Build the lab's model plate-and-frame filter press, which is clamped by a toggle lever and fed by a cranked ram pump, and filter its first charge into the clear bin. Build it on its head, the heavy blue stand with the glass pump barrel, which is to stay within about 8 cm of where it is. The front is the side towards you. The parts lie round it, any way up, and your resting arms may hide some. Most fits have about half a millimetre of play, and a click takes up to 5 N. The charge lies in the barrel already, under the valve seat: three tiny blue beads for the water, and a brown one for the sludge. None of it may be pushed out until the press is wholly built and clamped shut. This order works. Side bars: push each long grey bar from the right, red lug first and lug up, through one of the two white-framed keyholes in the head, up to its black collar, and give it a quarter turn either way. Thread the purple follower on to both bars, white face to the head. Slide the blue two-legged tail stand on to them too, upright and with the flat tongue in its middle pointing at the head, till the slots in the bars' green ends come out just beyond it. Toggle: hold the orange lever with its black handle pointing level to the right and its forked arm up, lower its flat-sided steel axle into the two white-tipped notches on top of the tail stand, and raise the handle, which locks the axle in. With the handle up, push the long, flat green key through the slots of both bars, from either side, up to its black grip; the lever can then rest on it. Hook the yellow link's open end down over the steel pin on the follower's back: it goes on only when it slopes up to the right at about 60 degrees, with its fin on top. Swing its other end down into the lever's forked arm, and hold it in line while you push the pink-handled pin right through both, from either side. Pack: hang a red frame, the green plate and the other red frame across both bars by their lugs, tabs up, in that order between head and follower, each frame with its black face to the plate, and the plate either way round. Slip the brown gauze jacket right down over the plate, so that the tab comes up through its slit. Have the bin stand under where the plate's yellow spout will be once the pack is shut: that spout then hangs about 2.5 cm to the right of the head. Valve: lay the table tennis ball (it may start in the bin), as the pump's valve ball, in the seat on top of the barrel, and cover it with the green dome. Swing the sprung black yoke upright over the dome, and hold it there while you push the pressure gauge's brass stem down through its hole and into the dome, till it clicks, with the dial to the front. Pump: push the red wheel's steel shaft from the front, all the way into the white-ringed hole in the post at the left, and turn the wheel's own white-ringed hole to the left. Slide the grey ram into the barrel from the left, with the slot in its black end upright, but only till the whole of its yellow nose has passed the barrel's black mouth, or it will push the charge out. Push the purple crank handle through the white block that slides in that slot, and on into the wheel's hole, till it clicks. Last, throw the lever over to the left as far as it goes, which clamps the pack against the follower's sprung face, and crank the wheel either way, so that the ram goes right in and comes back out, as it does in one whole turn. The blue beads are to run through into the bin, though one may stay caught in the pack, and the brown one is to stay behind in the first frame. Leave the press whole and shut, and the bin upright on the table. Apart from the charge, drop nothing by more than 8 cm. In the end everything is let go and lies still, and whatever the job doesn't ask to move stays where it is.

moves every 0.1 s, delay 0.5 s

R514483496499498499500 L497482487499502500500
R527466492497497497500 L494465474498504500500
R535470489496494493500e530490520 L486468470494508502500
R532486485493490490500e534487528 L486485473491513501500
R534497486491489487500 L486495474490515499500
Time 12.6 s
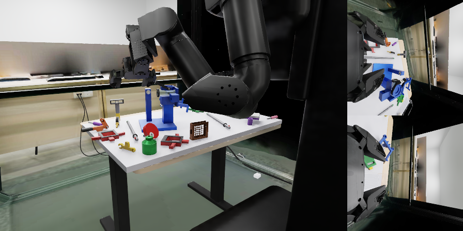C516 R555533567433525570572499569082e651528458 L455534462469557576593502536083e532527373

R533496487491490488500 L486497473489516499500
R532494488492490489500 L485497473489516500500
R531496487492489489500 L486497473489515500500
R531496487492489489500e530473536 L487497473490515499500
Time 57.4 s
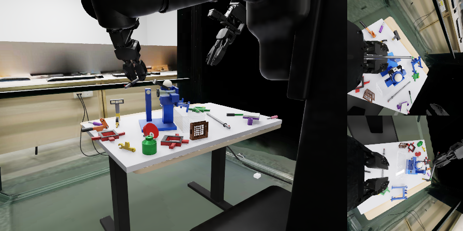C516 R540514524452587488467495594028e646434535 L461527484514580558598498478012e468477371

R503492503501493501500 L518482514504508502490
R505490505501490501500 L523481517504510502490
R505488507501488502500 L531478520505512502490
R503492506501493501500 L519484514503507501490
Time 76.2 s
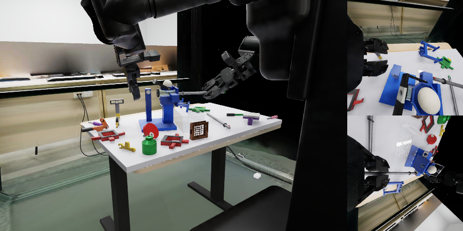C516 R533551520423560524480443580012e641463540 L451550508496586551544548424023e464481391

R499499502
R500499503
R500499502
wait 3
R497499501
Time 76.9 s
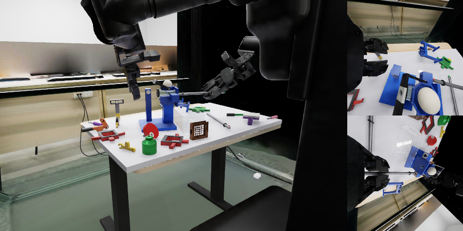C516 R533551519423560523479443580012e640463540 L451550508496586551544548424023e464481391

R495499501
R496500501
R498502500
R500502498
R501500496
R500498497
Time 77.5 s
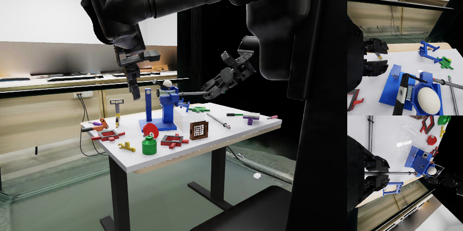C516 R532551520424560523479443580012e640463540 L451550508496586551544548424023e464481391

R499496498
R498496501
R498497504
R497500503
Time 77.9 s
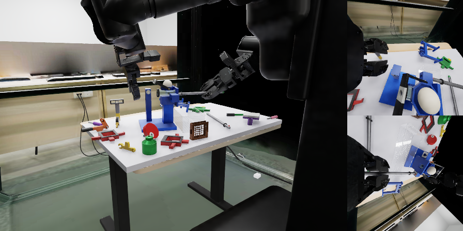C516 R531551520423560524480443579012e639463540 L451550508496586551544548424023e464481391

R497503502
R498502500
R499499498
R498499498
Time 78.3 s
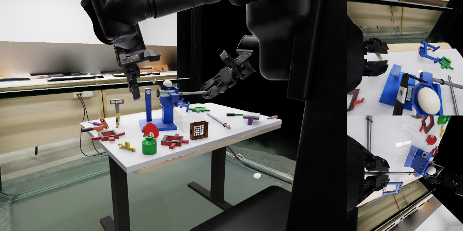C516 R531550520424560524479443579012e639463540 L451550508496586551544548424023e464481391

R497499498
R497499499
R497498499
R497498499
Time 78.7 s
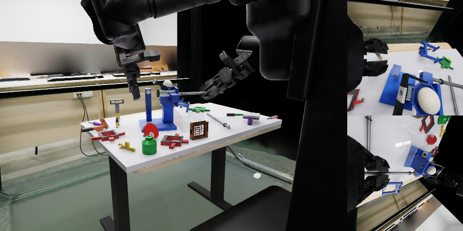C516 R531551520424560523479443580012e638463540 L451550508496586551544548424023e464481391

R497498499
R497498499
R497498499
R497498499
